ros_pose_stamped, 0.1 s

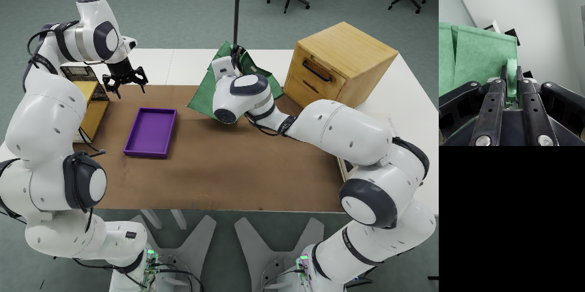R 646 -17 476, 100 -9 1, -4 -38 92, 12. L 506 379 367, -3 -3 -100, 33 -94 2, 89. Camera -165 16 1008, 56 2 -83, 3 -100 -1
right_pose: {position: {x: 0.6461, y: -0.0165, z: 0.4761}, orientation: {x: 0.602, y: 0.364, z: 0.571, w: 0.422}}
right_gripper: {position: 0.0118}
left_pose: {position: {x: 0.5065, y: 0.3786, z: 0.3669}, orientation: {x: 0.986, y: 0.168, z: -0.016, w: 0.011}}
left_gripper: {position: 0.0889}

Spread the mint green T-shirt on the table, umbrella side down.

right_pose: {position: {x: 0.6048, y: -0.0102, z: 0.4590}, orientation: {x: 0.597, y: 0.388, z: 0.562, w: 0.421}}
right_gripper: {position: 0.0000}
left_gripper: {position: 0.0890}
